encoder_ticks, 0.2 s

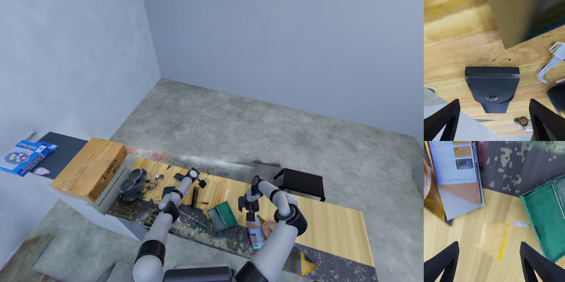R joints -96 43 -113 -77 -30 -56 -29, 348 -246 140, -15 1 -99, 11 99 0, 61. L joints -56 -5 -50 -32 -63 -2 -69, 622 103 55, 23 34 -91, -82 57 1, 69. Camera -70 -44 1184, 68 -2 -73, -4 -100 -2
952,2533,767,1174,1711,1415,1721,61,1412,1988,1479,1685,1327,2028,1259,69

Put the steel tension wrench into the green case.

952,2533,767,1174,1711,1415,1721,62,1394,2043,1413,1599,1395,2067,1235,70
